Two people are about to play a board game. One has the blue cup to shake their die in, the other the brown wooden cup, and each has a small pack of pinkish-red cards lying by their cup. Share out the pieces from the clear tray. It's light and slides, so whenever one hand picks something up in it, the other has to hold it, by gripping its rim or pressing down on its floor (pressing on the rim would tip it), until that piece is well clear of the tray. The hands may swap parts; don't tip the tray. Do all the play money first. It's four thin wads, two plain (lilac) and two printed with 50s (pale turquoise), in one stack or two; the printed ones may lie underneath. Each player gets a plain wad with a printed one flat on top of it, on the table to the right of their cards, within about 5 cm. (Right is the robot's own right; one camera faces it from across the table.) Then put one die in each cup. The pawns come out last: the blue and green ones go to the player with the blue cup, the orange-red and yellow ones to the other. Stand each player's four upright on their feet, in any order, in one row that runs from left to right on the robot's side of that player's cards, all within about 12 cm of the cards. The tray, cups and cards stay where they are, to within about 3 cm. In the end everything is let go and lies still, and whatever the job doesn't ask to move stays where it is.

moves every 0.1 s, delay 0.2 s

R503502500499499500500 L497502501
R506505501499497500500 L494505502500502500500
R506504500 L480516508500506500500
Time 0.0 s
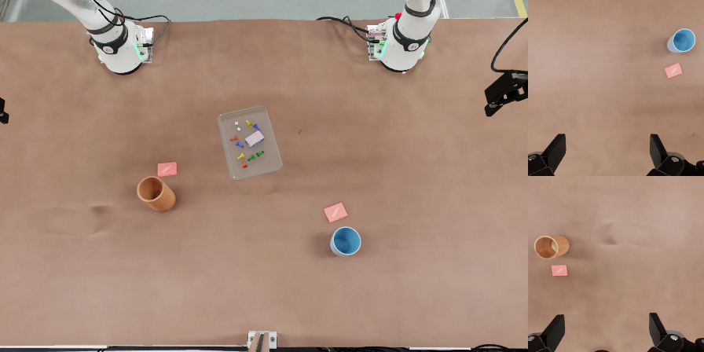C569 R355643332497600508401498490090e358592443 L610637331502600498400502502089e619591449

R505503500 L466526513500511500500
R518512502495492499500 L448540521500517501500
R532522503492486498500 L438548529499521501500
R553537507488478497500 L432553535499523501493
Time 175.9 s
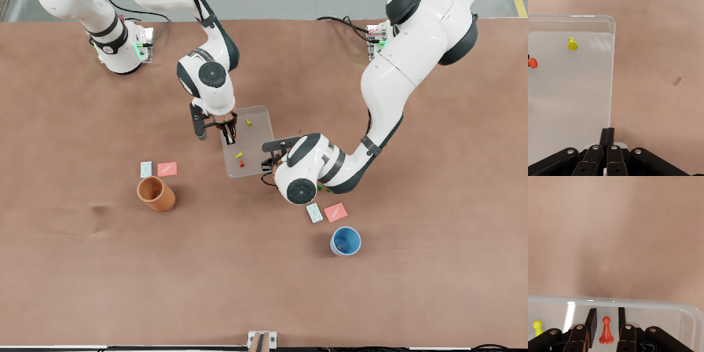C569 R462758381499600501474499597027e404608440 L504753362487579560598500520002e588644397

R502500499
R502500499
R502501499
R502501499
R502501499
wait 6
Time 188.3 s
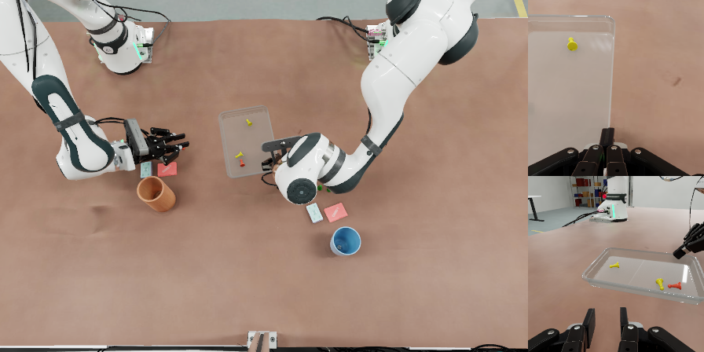C569 R431741372580543542547500412031e363612410 L504753362488579560598500520002e588644397

R532493534472499547500
R518494524479500533500
R514497517480493526494
R503502508484491518494
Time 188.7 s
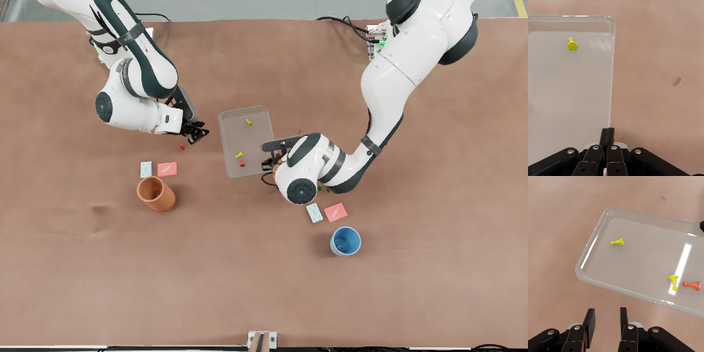C569 R448738383541588524549500413031e375596436 L504753362488579560598500520002e588644397

R505504505484487520495
R509503506485487518500
R522501510482471517500
R534500514480456515500
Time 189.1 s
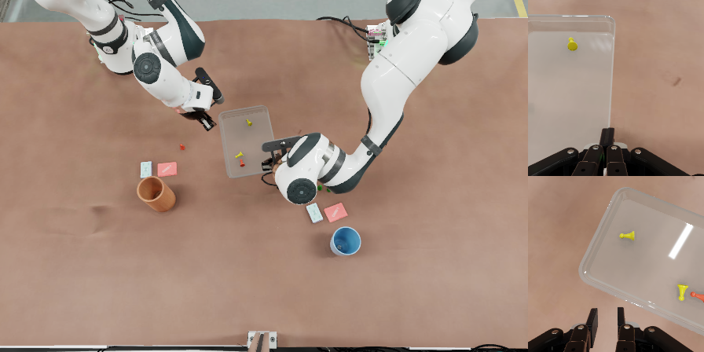C569 R449738386521597514559499419025e378595442 L504753362488579560598500520002e588644397

R543500516484443509500
R546503519490437506500
R545506518495432504500
R544508516498430503500
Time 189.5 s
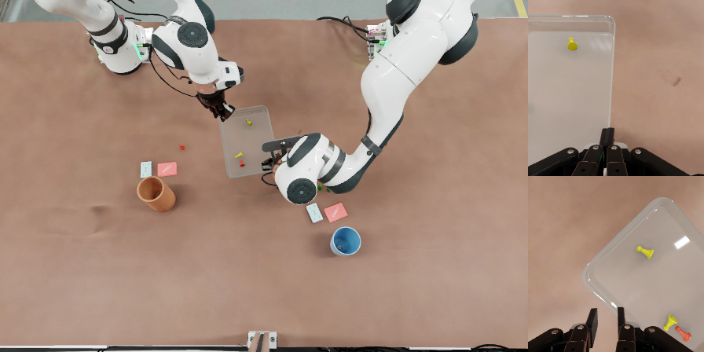C569 R461737392503600498592496461025e382595444 L504753362488579560598500520002e588644397

R541514514499434503500
R538519514500439502500
R529524510500455502500
R520527507500469501500
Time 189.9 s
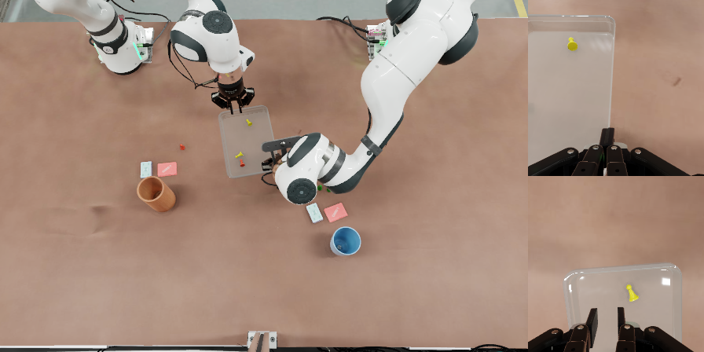C569 R472738397502600496596499528025e387598442 L504753362488579560598500520002e588644397

R512526502500482500500e513515478
R508523500500489499500e510513481
R506517500501494499500
R505512499501496499500
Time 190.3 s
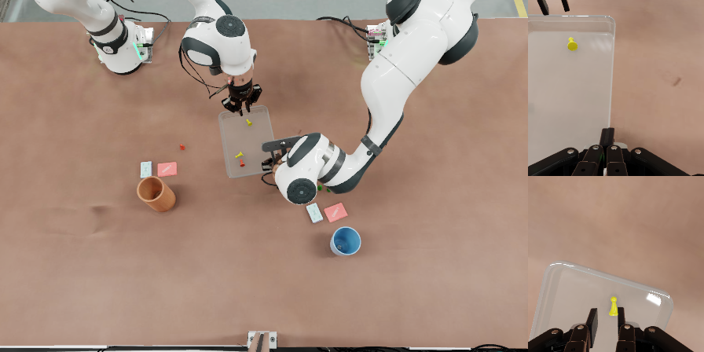C569 R476745399501600495587501550025e391602437 L504753362488579560598500520002e588644397

R506507500501497499500
R506504501501498498500
R505503501
R504503501
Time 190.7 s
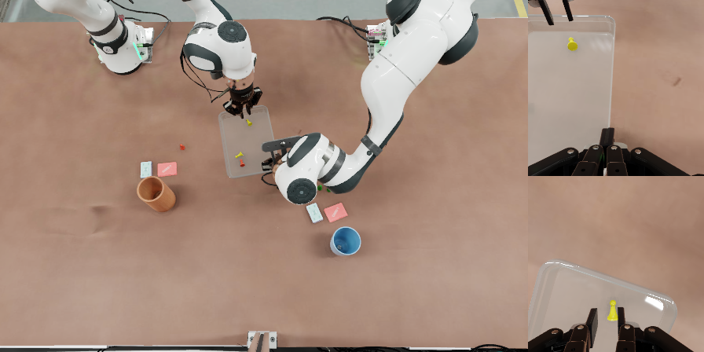C569 R476747399501600496586501551025e392603435 L504753362488579560598500520002e588644397

R503504501
R504504501
R503504502
R502504502
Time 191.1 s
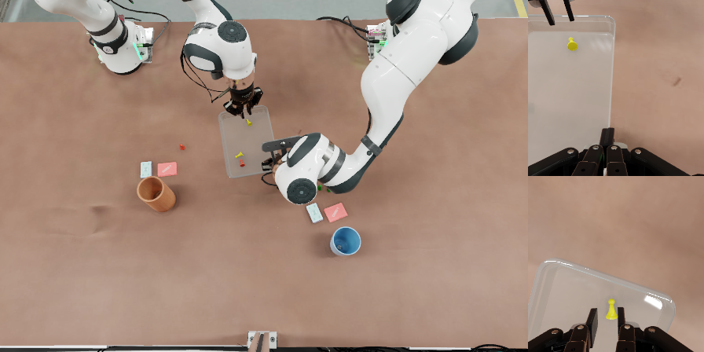C569 R477747399501600496586501551025e392603435 L504753362488579560598500520002e588644397

R502503502
R502503501
R502503501
R502503501
R502503501
R502503501
R502503501
R501502501
hold
